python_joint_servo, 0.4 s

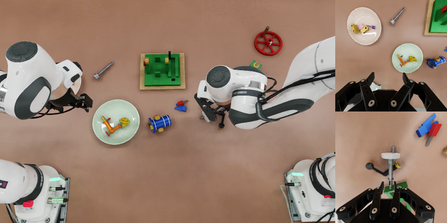R joints 24 13 26 -142 -33 141 -42, 297 -222 49, 10 -26 -96, 87 49 -4, 36. L joints -14 -40 -23 -166 -19 123 -22, 238 352 195, -6 0 -100, 2 -100 0, 88. Camera -66 13 1039, 33 1 -94, -2 -100 -2
right.servo_j([0.415, 0.223, 0.455, -2.480, -0.568, 2.456, -0.725])
right.gripper.move(0.036)
left.servo_j([-0.251, -0.704, -0.406, -2.889, -0.334, 2.144, -0.382])
left.gripper.move(0.088)

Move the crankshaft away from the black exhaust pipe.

right.servo_j([0.422, 0.273, 0.433, -2.452, -0.607, 2.463, -0.677])
left.servo_j([-0.251, -0.709, -0.406, -2.892, -0.333, 2.144, -0.381])
